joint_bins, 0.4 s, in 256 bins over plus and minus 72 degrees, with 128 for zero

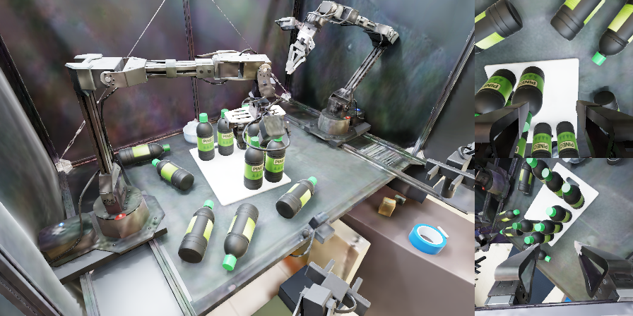R joints -10 -35 18 0 71 50, 46 -182 346, 9 57 -82, 52 -73 -44, 56. L joints -24 4 -3 6 92 79, -127 120 244, 13 1 -99, 23 97 4, 55. Camera -570 479 604, 66 -47 -59, -58 -82 0

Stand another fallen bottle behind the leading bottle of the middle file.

128 128 128 128 128 128 215 94 120 151 137 117 120 215
